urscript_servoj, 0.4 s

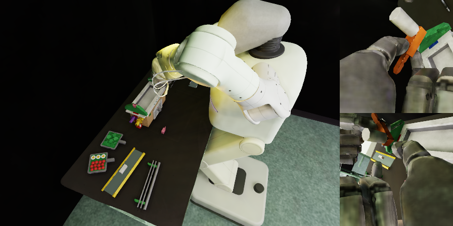R joints 96 -69 -16 118 129 -37 -25, 394 -66 297, 73 67 -14, 68 -74 1, 28, tips -32 -78 199, -28 -110 199, -15 -76 100, 4 -80 92, 22 -87 79. L joints 144 -23 -55 109 50 -15 -22, 443 -18 299, 3 -92 -39, 36 37 -86, 11, tips -29 94 190, -30 112 190, -12 79 98, 5 80 91, 24 86 80. Camera 148 690 863, 22 -61 -76, -94 -34 0
servoj([1.6702, -1.2069, -0.2795, 2.0649, 2.2455, -0.6453, -0.4423]) # right
rq_move(181) # right
set_thumb([-0.032, -0.078, 0.199]) # right
set_index([-0.028, -0.110, 0.199]) # right
set_middle([-0.015, -0.076, 0.100]) # right
set_ring([0.004, -0.080, 0.092]) # right
set_little([0.022, -0.087, 0.079]) # right
servoj([2.5205, -0.3982, -0.9585, 1.9062, 0.8746, -0.2575, -0.3781]) # left
rq_move(225) # left
set_thumb([-0.029, 0.094, 0.190]) # left
set_index([-0.030, 0.112, 0.190]) # left
set_middle([-0.012, 0.079, 0.098]) # left
set_ring([0.005, 0.080, 0.091]) # left
set_little([0.024, 0.086, 0.080]) # left

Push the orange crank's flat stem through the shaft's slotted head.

servoj([1.6503, -1.1431, -0.2761, 2.0177, 2.2243, -0.5987, -0.4689]) # right
rq_move(175) # right
set_thumb([-0.032, -0.079, 0.199]) # right
set_index([-0.028, -0.110, 0.198]) # right
rq_move(255) # left
set_thumb([-0.030, 0.093, 0.190]) # left
set_index([-0.030, 0.113, 0.190]) # left
